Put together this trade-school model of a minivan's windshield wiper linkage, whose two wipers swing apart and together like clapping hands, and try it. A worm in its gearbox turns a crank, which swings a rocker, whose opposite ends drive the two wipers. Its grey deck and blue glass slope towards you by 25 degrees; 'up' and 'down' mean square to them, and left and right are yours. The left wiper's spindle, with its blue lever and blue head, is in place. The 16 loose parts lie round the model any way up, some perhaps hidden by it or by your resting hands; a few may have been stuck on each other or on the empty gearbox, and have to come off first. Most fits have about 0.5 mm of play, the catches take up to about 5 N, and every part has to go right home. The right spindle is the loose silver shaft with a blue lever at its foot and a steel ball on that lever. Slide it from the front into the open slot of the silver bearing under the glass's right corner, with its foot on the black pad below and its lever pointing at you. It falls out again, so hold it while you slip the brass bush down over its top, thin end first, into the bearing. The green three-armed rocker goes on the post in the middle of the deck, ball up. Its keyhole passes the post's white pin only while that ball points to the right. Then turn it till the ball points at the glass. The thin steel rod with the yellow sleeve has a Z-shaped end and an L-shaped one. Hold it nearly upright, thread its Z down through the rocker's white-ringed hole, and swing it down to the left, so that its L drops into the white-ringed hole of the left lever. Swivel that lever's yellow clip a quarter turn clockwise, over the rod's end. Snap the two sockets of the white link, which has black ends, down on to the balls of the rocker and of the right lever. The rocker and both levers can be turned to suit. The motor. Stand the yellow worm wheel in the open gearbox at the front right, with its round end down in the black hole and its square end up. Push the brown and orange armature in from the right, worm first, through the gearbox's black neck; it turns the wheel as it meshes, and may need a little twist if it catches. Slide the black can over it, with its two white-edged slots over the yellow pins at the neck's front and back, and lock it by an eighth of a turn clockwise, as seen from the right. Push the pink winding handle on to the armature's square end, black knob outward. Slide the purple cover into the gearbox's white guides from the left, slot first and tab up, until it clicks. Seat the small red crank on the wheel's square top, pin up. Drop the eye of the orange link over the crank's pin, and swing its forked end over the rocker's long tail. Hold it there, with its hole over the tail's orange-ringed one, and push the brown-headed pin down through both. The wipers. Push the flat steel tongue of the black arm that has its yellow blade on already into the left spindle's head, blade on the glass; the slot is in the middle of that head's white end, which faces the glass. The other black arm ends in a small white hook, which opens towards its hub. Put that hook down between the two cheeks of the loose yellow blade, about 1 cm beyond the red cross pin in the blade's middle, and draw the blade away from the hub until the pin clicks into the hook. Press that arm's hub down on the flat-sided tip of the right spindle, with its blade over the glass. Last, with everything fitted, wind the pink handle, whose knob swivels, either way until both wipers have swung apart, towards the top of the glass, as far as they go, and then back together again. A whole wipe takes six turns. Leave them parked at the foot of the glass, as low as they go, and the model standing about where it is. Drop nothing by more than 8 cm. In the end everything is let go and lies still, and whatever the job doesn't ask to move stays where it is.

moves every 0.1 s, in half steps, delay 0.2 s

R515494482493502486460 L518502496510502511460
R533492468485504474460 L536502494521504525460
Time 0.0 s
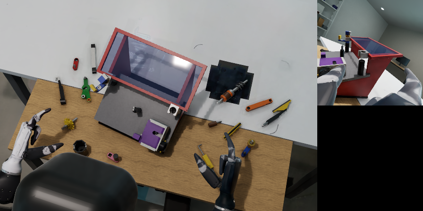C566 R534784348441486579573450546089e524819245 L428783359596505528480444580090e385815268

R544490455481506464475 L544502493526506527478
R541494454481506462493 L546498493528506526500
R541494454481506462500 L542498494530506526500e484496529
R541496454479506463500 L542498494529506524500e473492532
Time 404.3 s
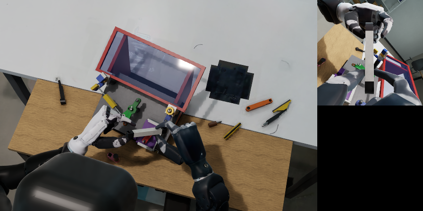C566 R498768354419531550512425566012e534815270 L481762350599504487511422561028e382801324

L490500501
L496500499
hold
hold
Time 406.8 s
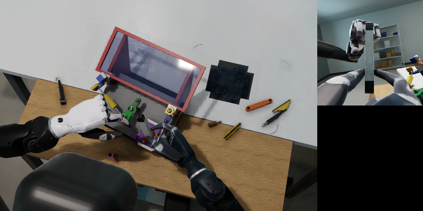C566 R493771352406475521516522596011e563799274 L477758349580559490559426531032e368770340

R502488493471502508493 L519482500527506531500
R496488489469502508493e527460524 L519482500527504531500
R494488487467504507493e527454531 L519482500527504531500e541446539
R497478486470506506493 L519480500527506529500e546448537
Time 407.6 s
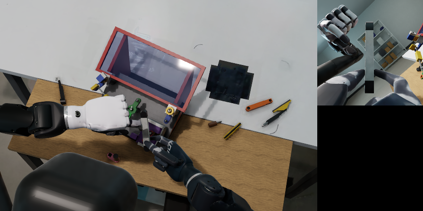C566 R490771347410478538514569571011e572786283 L483756347545589508589455506032e380749354

R508486506506502498493 L523482500527506529500
R503492501e520466508 L523488500524506528500e567452522
R500494500e522462509 L524494502522506526500e565462518
R506488504 L519504500513504514500
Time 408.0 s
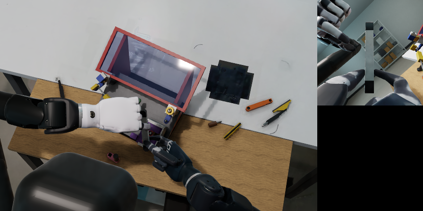C566 R490770346410478539513570571011e575781285 L487755348523595523597477497033e391736359

R503494503 L514508504506500504500
R497506499 L506514506
R497506499e515474506 L504516507
Re515470506 L504516507e508530504
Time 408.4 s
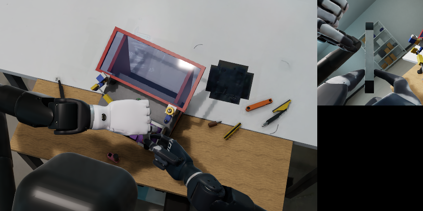C566 R491769347410478538514568572011e577777286 L489755348518594528598484493033e397734361

R506490504 L504516507e508534504
R503496501 L504510501
R499504496 L503504501
R497504497
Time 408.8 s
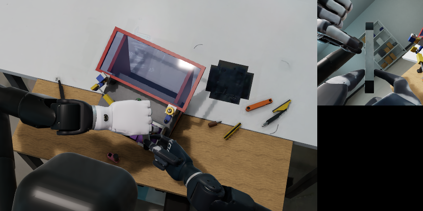C566 R491768347410478539515567572011e578775286 L490758349517595528599484494033e398737362

hold
hold
hold
hold
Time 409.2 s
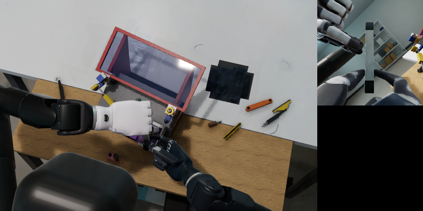C566 R491769347410478539514568572011e578774287 L490758349517594528599484494033e398738362

hold
L501508504
L502516506502500499500
L502520506
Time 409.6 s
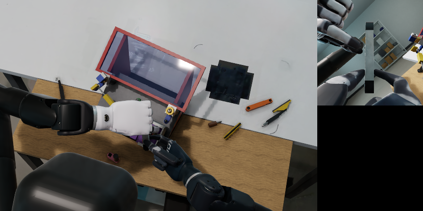C566 R491769347410478539514568572011e578774287 L490758349517594529599484494033e398738362

L501520504
L501516502e504532501
L501516502502502499500e506534500
L504516501
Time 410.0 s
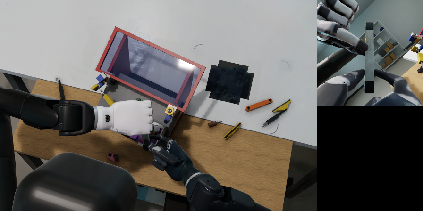C566 R491769347410478539514568572011e578774287 L490761350517594530599484494033e398741362

L501514502
L501510502
L500506500500500500482
L500502500500500500482e504512501
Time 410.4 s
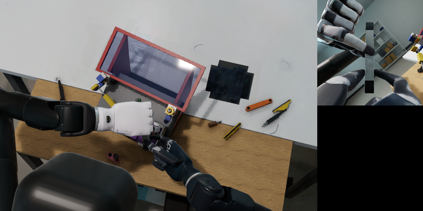C566 R491769347410478539514568572011e578774287 L490763351518594530598484494033e399745362

L501502497500500500491e506512500
hold
hold
hold
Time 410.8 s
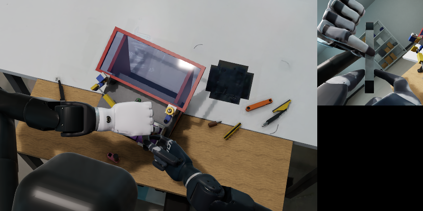C566 R491769347410478539514568572011e578774287 L491764351518594530598483494020e399747362

L500500500500500500482
L500500500500500500482
L500500500500500500490
L500500500500500500490
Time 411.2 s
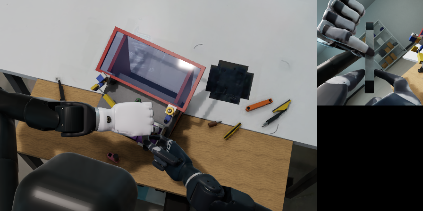C566 R491769347410478538514568572011e578774287 L491764351518594530598483494015e399747362

L500500500500500500490
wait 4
R500500500500500500524
R500500500500500500524
R500500500500500500514
R500500500500500500505
hold
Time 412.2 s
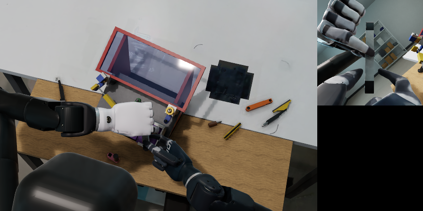C566 R491769347410478538514568572024e578774287 L491764351518594530598483494015e399747362

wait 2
R509502497
R518504492
R517506494
R517508494
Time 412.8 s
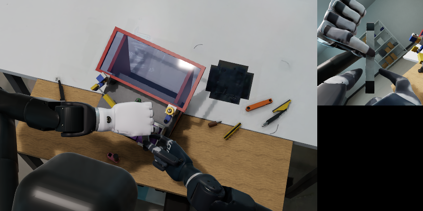C566 R492768347410477538514568572026e579774286 L491764351518594530598483494015e399747362

R514506493
R516508492
R516508492
R516508492
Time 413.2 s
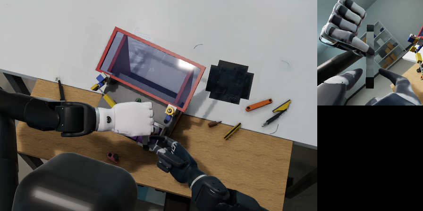C566 R494769346411477539514568572026e581773283 L491764351518594530598483494015e399747362

R516508492
R511506494
R505504496
hold
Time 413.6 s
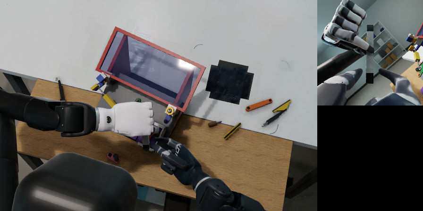C566 R497770345411477539514568572026e583772280 L491764351518594530598483494015e399747362

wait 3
R523506488501500497511
R547510478503500497511
R560514477511504483507 L499508511491490492490
R561516479518506471500 L501518523484480484490
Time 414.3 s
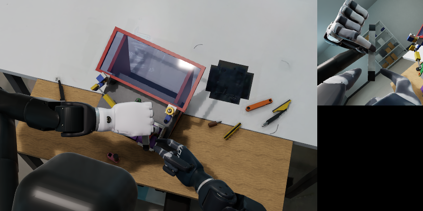C566 R499769343410476537513566574032e585771277 L491764351518594530598483494014e399748361

R558512478521506469500 L501526527479476482490e490578484
R559512476521506469500 L498530524477476482490e495588480
R561516475521504469500e527452438 L501532521475476481490
R561516475521504468500e526450438 L501534523475476481490
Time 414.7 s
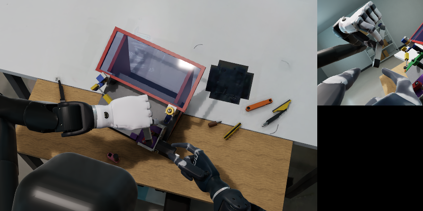C566 R509770339408487537525551582034e590766266 L491765355524594525596473507014e398755360

R566510482521508468500 L502532525475476481490e505586471
R562510483521508469500 L500530525476476481490e512592466
R557516481519506468500 L501532523475476481490
R556516479517506469500 L501534523475476481490
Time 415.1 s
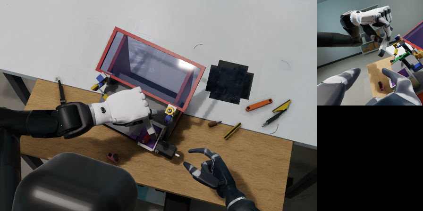C566 R519772335407501537536529589034e594759255 L492769361534593517589463527014e398770355

R555514481517506469500 L502530525476476481490e528588452
R555514481517508469500 L503530522474476479490
R553512482516508467500 L504532518472478480490
R550512481516508465500 L505532520475478481490
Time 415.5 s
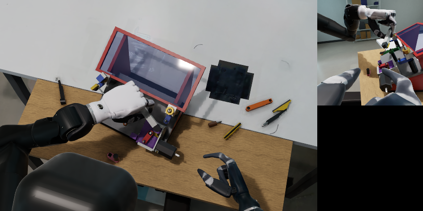C566 R530774331411518541543503590034e596753245 L492774367545589509575457550014e402787347

R551510483514508466500 L503530520476476479490e556578434
R549510481514510468500 L504530518474476479490e562572433
R549508481514510466500 L508536512480486486490
R544510481512510466500 L512538511491496492490
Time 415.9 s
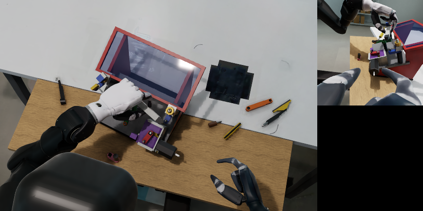C566 R537775328417531547544484588034e596748239 L492778372554584506561456566014e409799338

R544508481512510466500 L507526508
R542508479512510466500 L501514502e533520474
R542510479509510465500 L501502497e543520473
R542508479509510465500 L505500496
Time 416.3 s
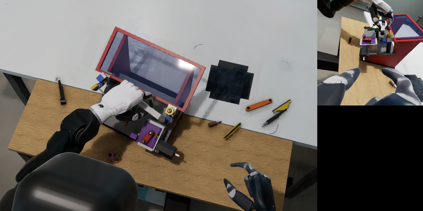C566 R545775326430543556543463582034e596742234 L493783375557582504556457571014e414805332

R540506480509512465500 L503500497
R539506478507514466500 Le527508487
R523504486504508480500 Le532510483
R519502487502508482500
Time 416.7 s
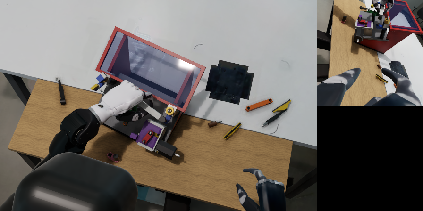C566 R553775322446554565537446575034e595738230 L493783375558582504556457570014e418807328

R521500488505508477500
R520500489506508479500
R518500490503508484500 Le524504490
R514500491502506487500 Le524504490
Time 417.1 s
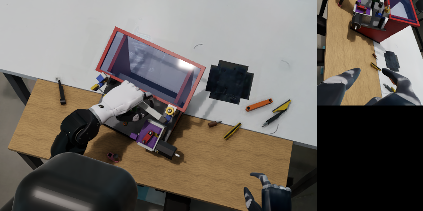C566 R557775320459558570533438571034e595735228 L493783374558581503556457571014e421808327

R512498492504506486500
R514498493504506486500
R512498492502506489500
R509498495502506493500
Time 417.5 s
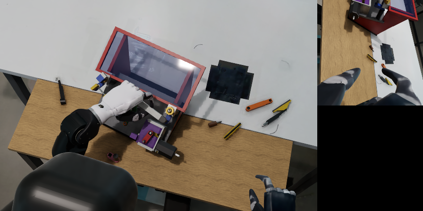C566 R560774319469560574529432568034e594734228 L493783374558581503556457571014e424809326

R503500497e497506491
Re497508492
R500512494
R498512494
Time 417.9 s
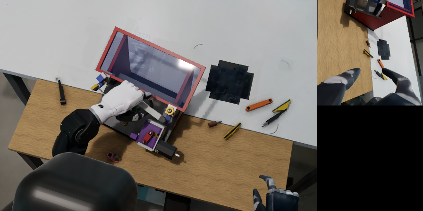C566 R562773319474560576528429565034e594734227 L493783374558581503556457571014e424809325

R499504498
hold
hold
hold
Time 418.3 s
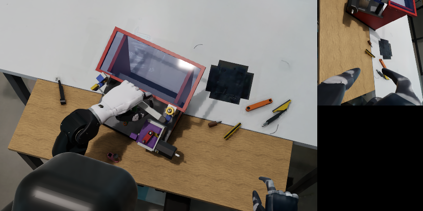C566 R562774318474561575528431566034e594735226 L493783374558581503556457571014e424809325

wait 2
L503504501
L503508501498500501490
L503512503
L503512503497500499490
L503506501
hold
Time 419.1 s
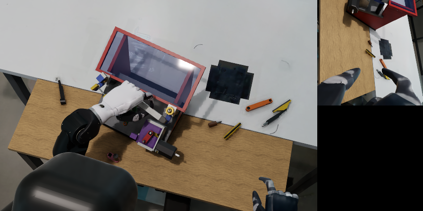C566 R562774318474561575528431566034e594735226 L493785375557582502556458571014e424809325

hold
hold
L502500499
L503502501
L503506501
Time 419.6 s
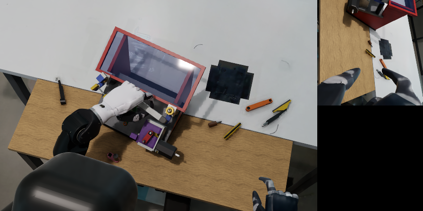C566 R562774318474561575528431566034e594735226 L493786375558582502556459572014e424809324

L502506499
L502506499
L504504499
L504504499
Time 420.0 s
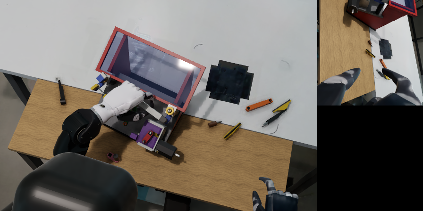C566 R562774318474561575528431566034e594735226 L494786376558582502556458572014e424810324

L505502496
L505500496e512504492
L505500496e514504491
hold
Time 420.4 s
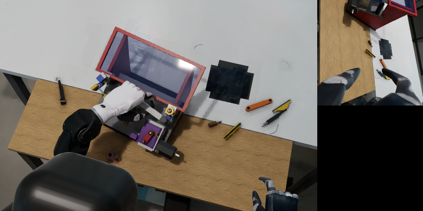C566 R562774318474561575528431566034e594735226 L494787376558581502556458572014e424810324

hold
hold
hold
L500504500503498501490
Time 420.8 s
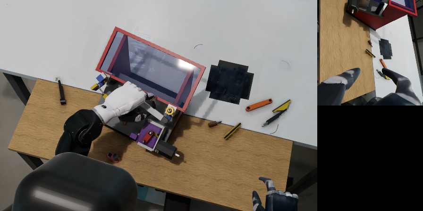C566 R562774318474561575528431566034e594735226 L495786375559581502556458571014e426810323

L499504503504498505490
L500506500504498505490
L501504502506496506490
L501504502
L503506501
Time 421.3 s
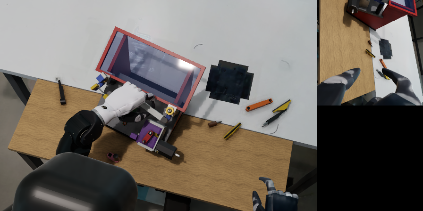C566 R562774318474561575528431566034e594735226 L494788376556583505556458572014e426810323

L501508504
L501510504
L501510504
L501512502496500501490
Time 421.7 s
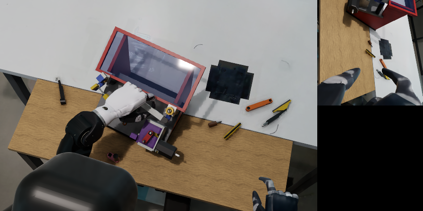C566 R562774318474561575528431566035e594735226 L495788376555583506556457571014e426810322

L498510501
L498508501
L499508503
L498508501
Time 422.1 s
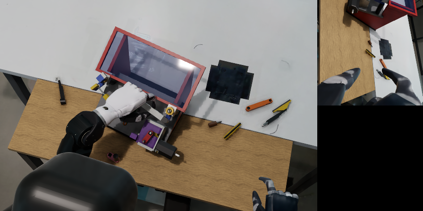C566 R562774318474561575528431566035e594735226 L495789376555583506556458572014e426811322

L498506501
L498506501
L498508501
L498506501
L498506501
L500506500
L500506500
L500504500
L500504500
L500504500
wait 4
L500502500499500503526
L500500500499500503526
L500498500500500500515
